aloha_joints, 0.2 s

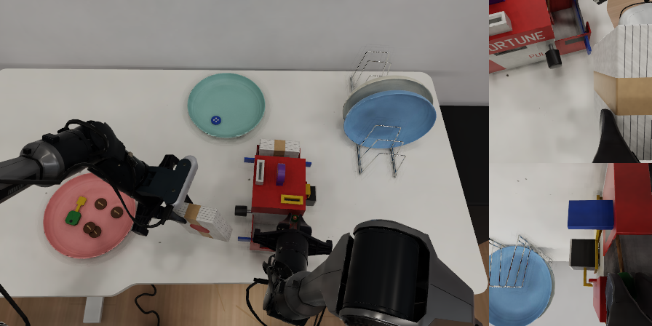R joints 72 120 -35 -89 54 -15, 241 -118 102, 78 -18 -60, 18 98 -6, 14. L joints -19 98 -51 -41 53 115, 235 97 180, -15 -51 -85, -95 30 -1, 28. Camera -2 1 854, 44 -2 -90, -1 -100 2
[-0.338, 1.709, -0.895, -0.710, 0.917, 2.013, 0.28, 1.260, 2.096, -0.608, -1.548, 0.943, -0.255, 0.14]

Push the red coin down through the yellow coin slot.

[-0.338, 1.709, -0.895, -0.710, 0.917, 2.013, 0.17, 1.270, 2.099, -0.619, -1.534, 0.940, -0.261, 0.00]
